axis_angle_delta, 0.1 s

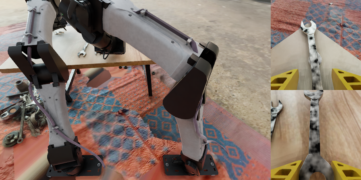R 347 70 314, 76 -14 -64, -11 -99 8, 34. L 550 415 313, 55 62 -56, 76 -65 4, 41. Camera -88 -3 554, 66 -1 -75, -1 -100 1

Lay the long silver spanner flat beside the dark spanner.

right position: -0.5 -0.4 0.7; rotation: 0.80 -0.54 -0.26 1.9; gripper: 0.0
left position: -0.3 1.4 -2.0; rotation: 0.09 0.50 0.86 3.8; gripper: 4.0
